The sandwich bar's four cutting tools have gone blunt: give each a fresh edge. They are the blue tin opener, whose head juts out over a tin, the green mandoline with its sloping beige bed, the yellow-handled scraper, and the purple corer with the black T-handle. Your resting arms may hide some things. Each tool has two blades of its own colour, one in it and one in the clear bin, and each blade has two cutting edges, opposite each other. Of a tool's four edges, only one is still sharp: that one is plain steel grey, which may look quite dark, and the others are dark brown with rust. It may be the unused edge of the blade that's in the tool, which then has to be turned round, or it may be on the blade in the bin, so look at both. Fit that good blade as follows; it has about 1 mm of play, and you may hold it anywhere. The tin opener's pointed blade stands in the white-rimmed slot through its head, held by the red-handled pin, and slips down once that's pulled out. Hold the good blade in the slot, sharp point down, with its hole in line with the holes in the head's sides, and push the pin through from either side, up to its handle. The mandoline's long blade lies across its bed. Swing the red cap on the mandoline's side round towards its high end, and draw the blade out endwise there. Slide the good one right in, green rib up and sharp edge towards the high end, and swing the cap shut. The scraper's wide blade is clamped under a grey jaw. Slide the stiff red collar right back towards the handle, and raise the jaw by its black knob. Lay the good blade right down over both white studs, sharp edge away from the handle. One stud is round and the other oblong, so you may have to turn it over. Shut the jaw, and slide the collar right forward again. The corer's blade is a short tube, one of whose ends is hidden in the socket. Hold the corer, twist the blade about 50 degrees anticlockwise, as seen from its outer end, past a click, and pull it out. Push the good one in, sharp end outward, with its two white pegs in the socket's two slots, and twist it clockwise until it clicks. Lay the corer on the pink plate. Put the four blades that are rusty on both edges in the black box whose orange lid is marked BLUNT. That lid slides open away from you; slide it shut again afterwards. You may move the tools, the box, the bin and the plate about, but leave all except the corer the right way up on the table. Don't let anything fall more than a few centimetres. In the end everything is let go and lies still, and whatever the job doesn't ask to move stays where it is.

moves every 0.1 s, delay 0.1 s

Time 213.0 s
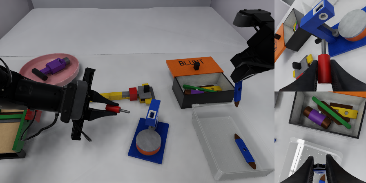C542 R564572341476593528592512538016 L489586328587545521480571432015

R537506516498516496490
R540508516498517496490
R541509515497517496490
R539509515498516496490
R541510514498516496490
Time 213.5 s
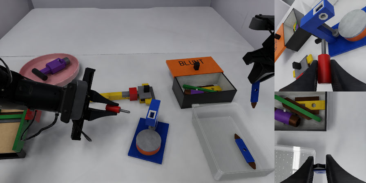C542 R577576344485596525598510520016 L489586328587545521480571432015

R542511513498517496490
R542511513498516496490
R540511512498516496490
R536511511498514496490
R532510510499512497490
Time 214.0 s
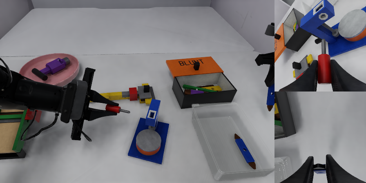C542 R594582348496598519600505497016 L489586328587545521480571432015

R527508509499510497490
R520505508501507498490
R516503508501506498490
R515503508502505498490
R514503508502505498490
